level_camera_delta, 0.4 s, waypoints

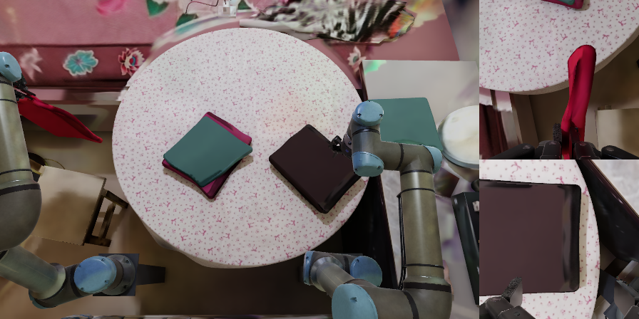R 403 1058 373, 12 99 -12, 69 -17 -71, 88. L -694 950 573, 27 96 9, -27 16 -95, 9. Camera 1355, 2 94 34, 100 -2 0

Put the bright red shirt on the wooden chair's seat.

R500500500500500500499 L441630506500493500491
